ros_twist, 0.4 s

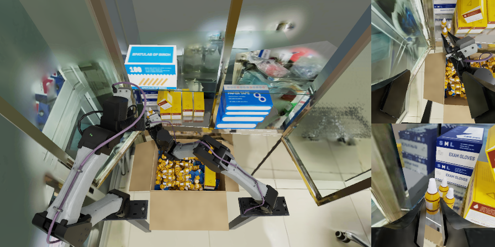R 433 215 95, 89 43 14, 43 -90 4, 21. L 277 250 308, 83 0 -56, -1 -100 -2, 87. Camera -176 44 958, 55 -2 -83, -2 -100 0

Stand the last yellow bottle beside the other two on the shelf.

right_twist: {linear: {x: 0.008, y: 0.005, z: -0.004}, angular: {x: 0.01, y: 0.01, z: 0.00}}
right_gripper: {position: 0.007}
left_twist: {linear: {x: 0.000, y: 0.000, z: 0.000}, angular: {x: 0.00, y: 0.00, z: 0.00}}
left_gripper: {position: 0.087}
